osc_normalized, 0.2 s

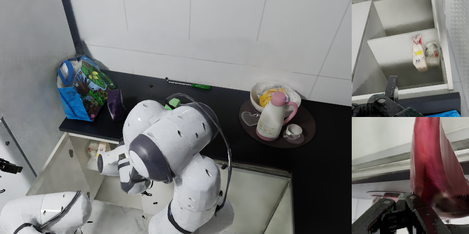R 350 -139 41, 45 -72 -53, 80 58 -11, 42. L 206 451 166, 44 -17 -88, 34 94 -1, 88. Camera -384 -193 1058, 70 5 -71, 6 -100 0

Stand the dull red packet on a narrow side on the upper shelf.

[0.007, 0.117, -0.078, 0.007, 0.008, 0.040, 0.93, 0.000, 0.000, 0.000, 0.000, 0.000, 0.000, -1.00]
